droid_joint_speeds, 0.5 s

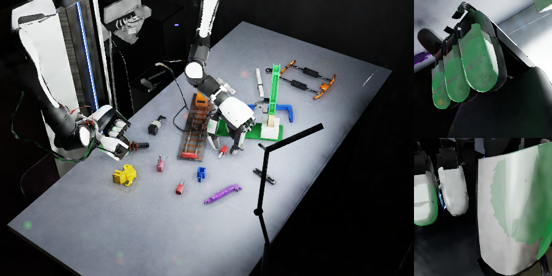R joints -69 -52 55 -80 60 -97, 223 -163 18, 21 16 -96, 61 -80 -1, 34, tips 34 101 73, 35 43 78, 22 75 8, 38 73 -4, 53 71 -16. L joints 31 -91 72 99 56 -71, 478 -4 16, 11 -70 -71, 99 15 0, 36, tips 27 -103 79, 26 -41 82, 19 -74 16, 36 -73 4, 52 -73 -7. Camera 999 -866 1044, -40 59 -70, 83 56 0

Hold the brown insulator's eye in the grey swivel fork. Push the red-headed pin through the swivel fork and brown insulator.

[-0.01, -0.01, 0.02, 0.00, 0.01, -0.01, 0.62, 0.000, 0.000, 0.000, 0.000, 0.000, 0.000, 0.000, 0.000, 0.000, 0.000, 0.000, 0.000, 0.000, 0.000, 0.000, 0.00, -0.01, 0.01, 0.01, 0.00, 0.00, 0.67, 0.000, 0.000, 0.000, 0.000, 0.000, 0.000, 0.000, 0.000, 0.000, 0.000, 0.000, 0.000, 0.000, 0.000, 0.000]
